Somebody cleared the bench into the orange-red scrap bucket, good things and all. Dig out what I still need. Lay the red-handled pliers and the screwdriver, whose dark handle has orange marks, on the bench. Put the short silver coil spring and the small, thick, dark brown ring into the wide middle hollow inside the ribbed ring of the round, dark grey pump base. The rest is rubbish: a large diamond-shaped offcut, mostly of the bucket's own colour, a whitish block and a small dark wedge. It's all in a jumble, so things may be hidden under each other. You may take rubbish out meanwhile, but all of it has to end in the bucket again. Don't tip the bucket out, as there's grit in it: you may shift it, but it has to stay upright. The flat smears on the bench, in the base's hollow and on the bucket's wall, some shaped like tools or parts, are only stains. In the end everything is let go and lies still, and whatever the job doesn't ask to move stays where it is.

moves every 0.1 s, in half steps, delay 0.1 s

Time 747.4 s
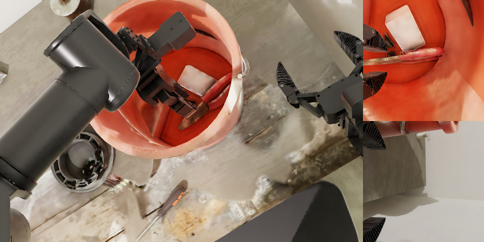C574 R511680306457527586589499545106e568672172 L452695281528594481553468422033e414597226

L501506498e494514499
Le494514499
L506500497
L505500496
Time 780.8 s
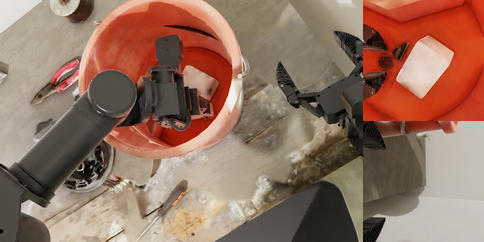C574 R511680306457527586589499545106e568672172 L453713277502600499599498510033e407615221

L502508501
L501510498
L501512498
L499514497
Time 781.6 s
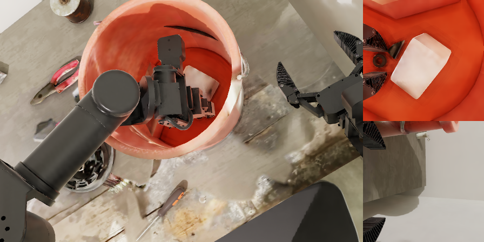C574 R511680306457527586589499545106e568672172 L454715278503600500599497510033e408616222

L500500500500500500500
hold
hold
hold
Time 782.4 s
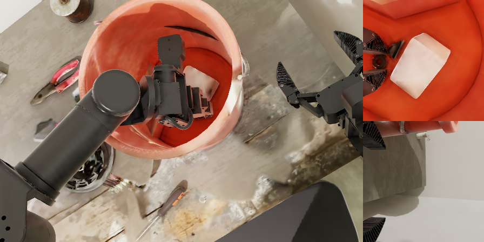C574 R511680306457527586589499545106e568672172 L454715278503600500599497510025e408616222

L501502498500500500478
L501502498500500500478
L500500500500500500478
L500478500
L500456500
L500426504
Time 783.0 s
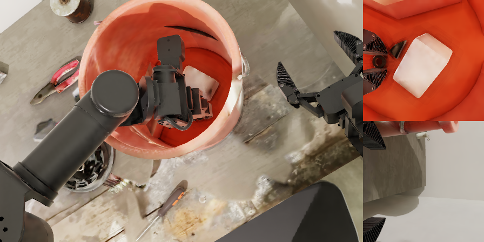C574 R511680306457527586589499545106e568672172 L454713277503600499599497510022e407615222

L503408506
L504438509
L502476508
L501494503
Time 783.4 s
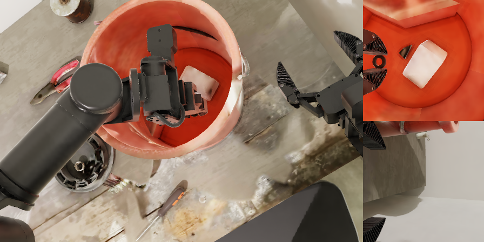C574 R511680306457527586589499545106e568672172 L454700278503600499599497510022e404609221

L501496503
L501496503e500508500
L501496503
L503498502
hold
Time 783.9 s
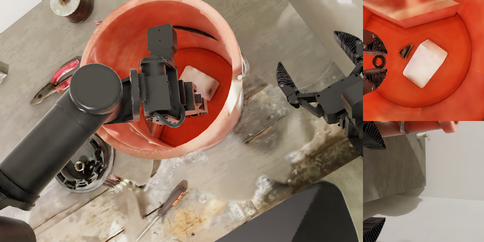C574 R511680306457527586589499545106e568672172 L454700278503600499599497510022e404610221

hold
L494464503503500499490
L491430504504502500490
L481400510513504501490
L473390510519504499490
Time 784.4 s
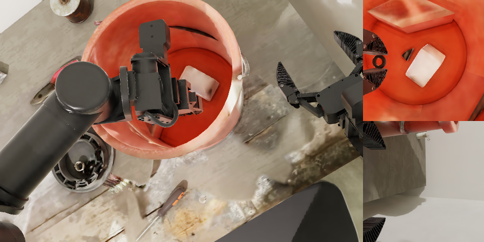C574 R511680306457527586589499545106e568672172 L452691278503600502600497509022e400606219

L464384510520504498490
L463384509521506500490
L458388506521506500490
L455390502521506500490
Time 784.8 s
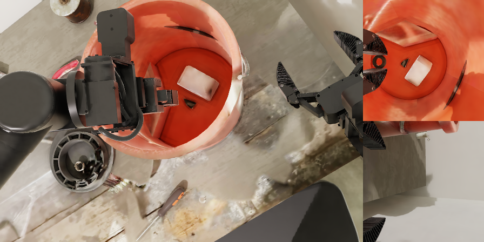C574 R511680306457527586589499545106e568672172 L444669279503599515600496506022e391595211

L445394496521506500490
L441396491522506501490e459446435
L428410481522506501490e456454424
L415424472520508505490
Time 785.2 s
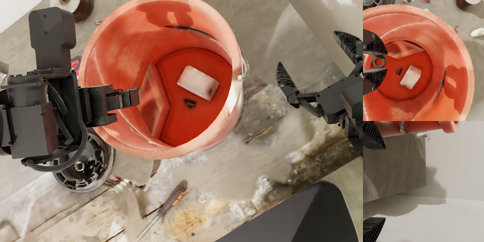C574 R511680306457527586589499545106e568672172 L433648278504595530600495500022e382587199

L422462467512506503490
L436486467509506501490
L439500465508506502490
L462500478503504502490
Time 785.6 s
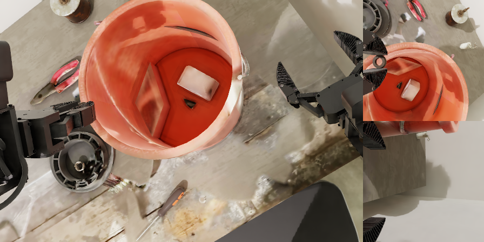C574 R511680306457527586589499545106e568672172 L417641271504592538600498495022e374585185

L467516481
L456532479502504501490
L444542472
L468528479
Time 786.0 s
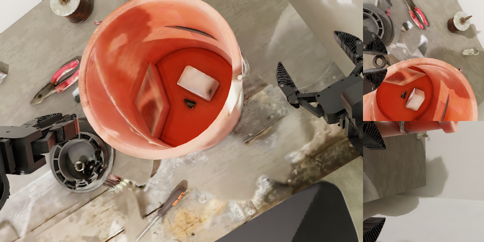C574 R511680306457527586589499545106e568672172 L408645267504592539600499493022e371589178

L471534483499502502490
L466546483
L457558478497502501490
L474538485e495504481
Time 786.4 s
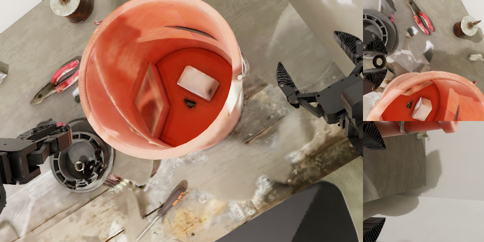C574 R511680306457527586589499545106e568672172 L400653263504592539600500491022e369593172

L477540487497502501490e497504485
L468550488
L463564481495502501490
L477544487
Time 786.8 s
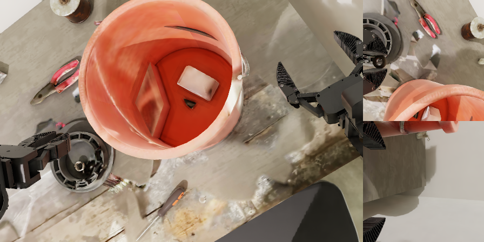C574 R511680306457527586589499545106e568672172 L393663261504593538599500490022e368595168

L480542491
L471554490497500501490
L469566482
L482548487
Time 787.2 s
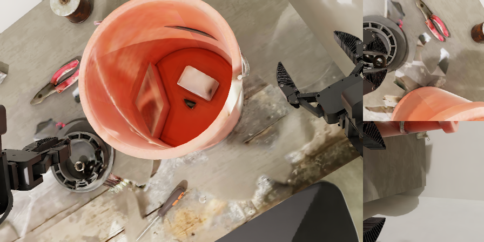C574 R511680306457527586589499545106e568672172 L389671259503593536599501489022e367598166

L480550486495500501490
L477558491495502501490
L473570487493502500490
L481548489
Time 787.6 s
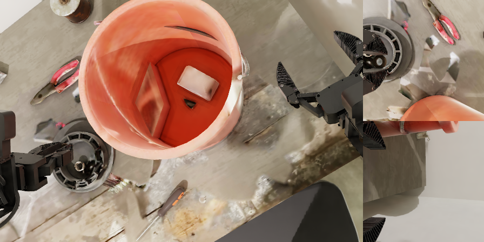C574 R511680306457527586589499545106e568672172 L384682257503594534599501488022e367601165

L483550490
L481560493497500501490
L478572485493500500490
L485550489
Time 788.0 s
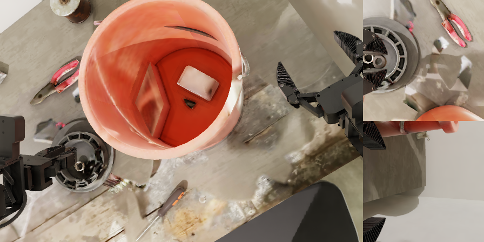C574 R511680306457527586589499545106e568672172 L379695255503595531599501487022e367604165

L494542494
L497542498
L499542495
L499532495
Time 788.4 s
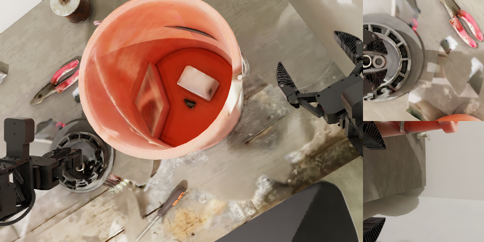C574 R511680306457527586589499545106e568672172 L377704255503595530599501487022e367606167

L499526497
L501522498
L501518498
L500516500
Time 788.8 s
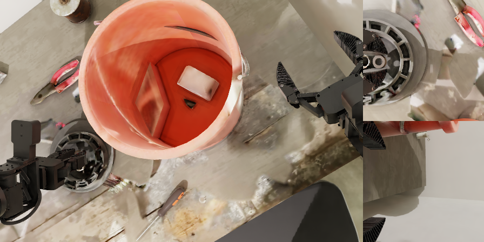C574 R511680306457527586589499545106e568672172 L377708254503595530599501487022e367608167

L498514499
L499514497
L499516497
L501512498
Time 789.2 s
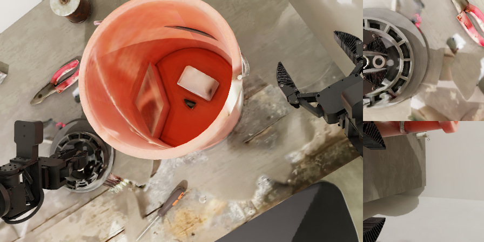C574 R511680306457527586589499545106e568672172 L377711254503595530599501487022e368609168

L501506498
hold
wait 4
L500500500498500499514
L500500500498500499514
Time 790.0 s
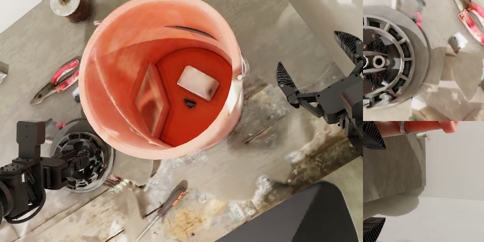C574 R511680306457527586589499545106e568672172 L377712254503595530599501487022e368609168

L500498500500500500512
L500498500500500500506
hold
hold
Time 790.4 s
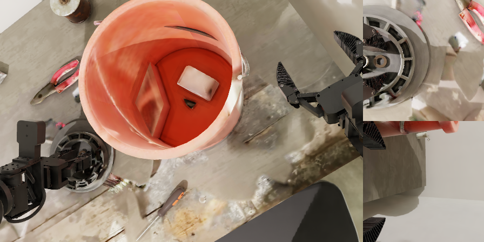C574 R511680306457527586589499545106e568672172 L377712254503596529599500487034e368609168

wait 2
L500464500
L499428502
L497394510
L499380509
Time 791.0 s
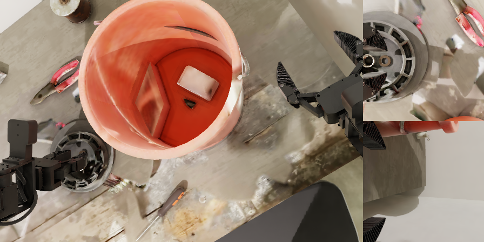C574 R511680306457527586589499545106e568672172 L377703253504596528599500487035e367606167

L498376511503500502540
L496376511503500502540
L497378510504500500540
L495376509504500500540
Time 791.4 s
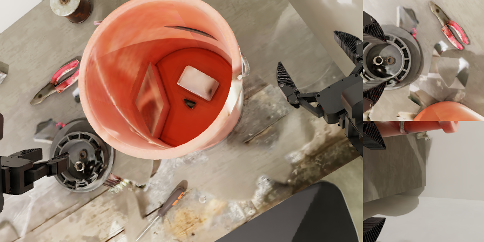C574 R511680306457527586589499545106e568672172 L377682253504596528599500487062e367600166

L495426509502500501531
L497474510503500502520
L500500500500500500509
hold
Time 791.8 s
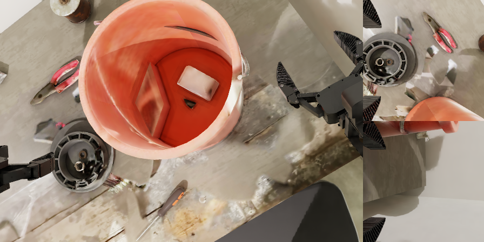C574 R511680306457527586589499545106e568672172 L377666255503595530599501487104e367595166

hold
hold
hold
hold
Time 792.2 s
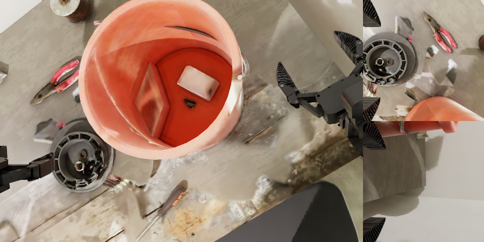C574 R511680306457527586589499545106e568672172 L377666255503595530599500487105e367595166

hold
hold
hold
hold
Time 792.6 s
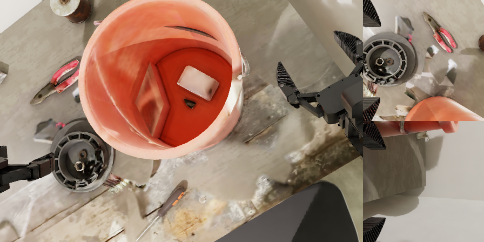C574 R511680306457527586589499545106e568672172 L377666255504595530599500487105e367595166

hold
hold
hold
hold
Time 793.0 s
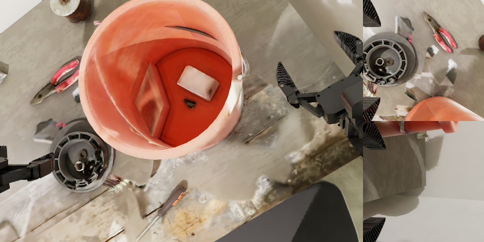C574 R511680306457527586589499545106e568672172 L377666255503595530599500487105e367595166

done
